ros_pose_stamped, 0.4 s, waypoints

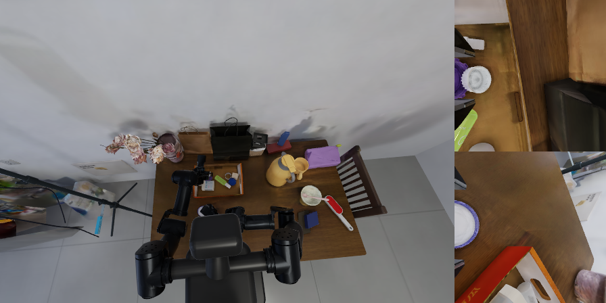R 248 112 56, 47 58 -66, 76 -65 -3, 79. L 492 77 69, 35 -19 -92, -21 -97 12, 50. Camera 79 -47 1308, 42 -2 -91, -9 -100 -2
right_pose: {position: {x: 0.2475, y: 0.1116, z: 0.0563}, orientation: {x: -0.830, y: -0.376, z: -0.367, w: 0.185}}
right_gripper: {position: 0.0786}
left_pose: {position: {x: 0.4921, y: 0.0766, z: 0.0692}, orientation: {x: 0.975, y: -0.094, z: 0.188, w: 0.077}}
left_gripper: {position: 0.0501}

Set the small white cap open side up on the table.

right_pose: {position: {x: 0.2575, y: 0.0543, z: 0.0857}, orientation: {x: -0.836, y: -0.370, z: -0.364, w: 0.178}}
right_gripper: {position: 0.0787}
left_pose: {position: {x: 0.5013, y: 0.0688, z: 0.0371}, orientation: {x: 0.976, y: -0.089, z: 0.184, w: 0.069}}
left_gripper: {position: 0.0504}
